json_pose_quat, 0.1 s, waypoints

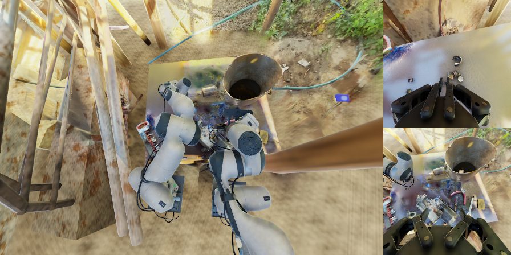R 347 -150 397, 49 0 -87, 2 -100 1, 89. L 685 292 28, 7 52 -85, 99 -12 1, 15. Camera 65 -9 1125, 33 7 -94, 10 -99 -4
{"right": {"position": [0.347, -0.150, 0.397], "rotation": [0.002, 0.967, 0.010, 0.254], "gripper": 0.089}, "left": {"position": [0.685, 0.292, 0.028], "rotation": [0.177, -0.721, -0.638, -0.206], "gripper": 0.015}}

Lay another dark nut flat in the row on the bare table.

{"left": {"position": [0.672, 0.299, 0.063], "rotation": [0.161, -0.767, -0.601, -0.159], "gripper": 0.000}}
